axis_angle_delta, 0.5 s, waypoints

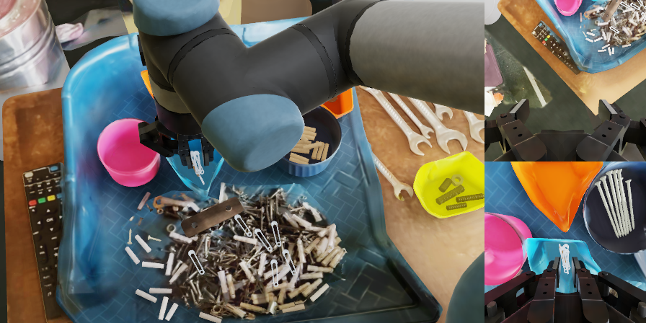R 464 45 55, 0 0 -100, 0 -100 0, 15. L 335 277 305, 0 0 -100, -66 -75 0, 85. Camera 84 58 742, 46 -9 -88, -19 -98 0

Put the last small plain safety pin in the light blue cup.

right position: -0.1 0.1 2.1; rotation: -0.24 0.79 0.56 0.1; gripper: 1.2
